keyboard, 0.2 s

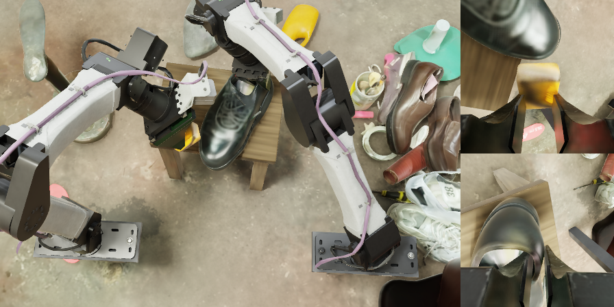R 74 961 465, 45 89 9, 85 -40 -35, 13. L -100 911 324, 61 79 -12, 19 -29 -94, 30. Camera 1292, 0 95 30, 100 0 0

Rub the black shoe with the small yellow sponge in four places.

R> a4 f2 w5 q1 x13 L> a3 f2 w7 k5 q6 l3 x12
